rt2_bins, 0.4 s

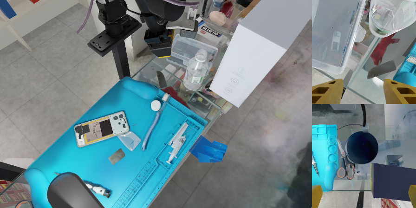R 276 -355 313, 50 0 -86, -1 -100 0, 94. L 254 306 115, 31 20 -93, 53 -85 -1, 45. Camera 493 -36 560, -29 35 -89, 76 65 1

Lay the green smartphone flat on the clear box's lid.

0 128 128 128 128 128 128 0 125 90 125 119 138 141 112
